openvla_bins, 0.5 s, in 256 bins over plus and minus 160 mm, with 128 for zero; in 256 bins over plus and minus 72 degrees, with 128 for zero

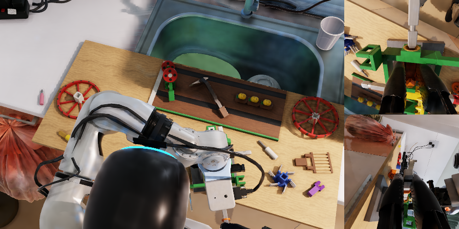R 110 228 753, -90 -30 32, -17 -45 -88, 9. L 99 131 800, 19 44 88, -98 17 12, 14. Camera 860, 0 -47 -88

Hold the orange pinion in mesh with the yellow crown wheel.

128 123 131 128 128 128 0 128 128 128 128 128 128 0
